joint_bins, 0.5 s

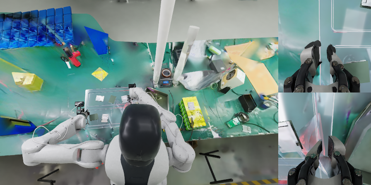R joints -26 -95 28 -53 -40 41 76, 489 64 91, 17 12 -98, 16 -98 -10, 12. L joints 67 10 -28 -119 -9 28 0, 340 487 134, 61 17 -77, 16 -98 -9, 13. Camera 2 -17 1330, 41 2 -91, 4 -100 -1

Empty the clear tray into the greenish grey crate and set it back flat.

124 154 142 95 134 135 131 0 116 129 96 110 151 150 81 0
